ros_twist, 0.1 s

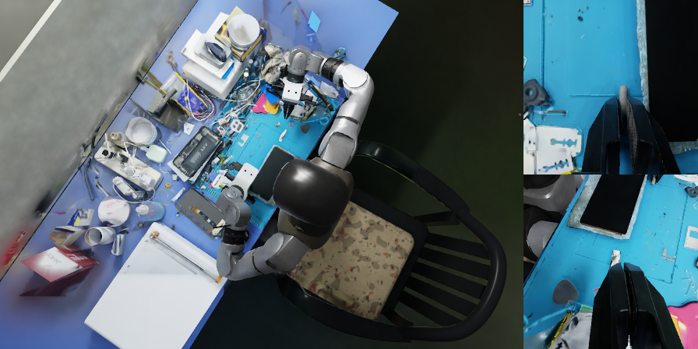R 158 -213 94, -19 78 -60, 97 24 0, 0. L 178 4 12, -5 -50 -87, -100 10 0, 5. Camera 96 91 1228, 4 -10 -99, -89 -46 1

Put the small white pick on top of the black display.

right_twist: {linear: {x: 0.000, y: 0.000, z: 0.000}, angular: {x: 0.00, y: 0.00, z: 0.00}}
right_gripper: {position: 0.000}
left_twist: {linear: {x: -0.001, y: -0.004, z: 0.058}, angular: {x: 0.00, y: 0.00, z: 0.00}}
left_gripper: {position: 0.001}
